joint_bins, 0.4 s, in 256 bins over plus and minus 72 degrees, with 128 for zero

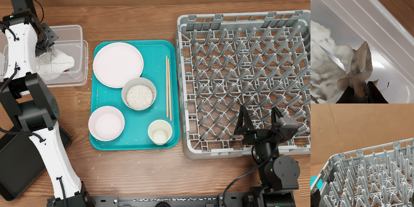R joints 2 1 2 -4 0 15, 245 -253 206, 100 1 -6, 0 -97 -24, 93. L joints 16 143 129 -58 -6 -27, 542 421 82, 29 19 -94, 69 -72 7, 11. Camera 30 33 914, 33 0 -95, -2 -100 -1

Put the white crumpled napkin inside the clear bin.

171 191 158 122 165 141 201 128 126 129 127 128 128 108
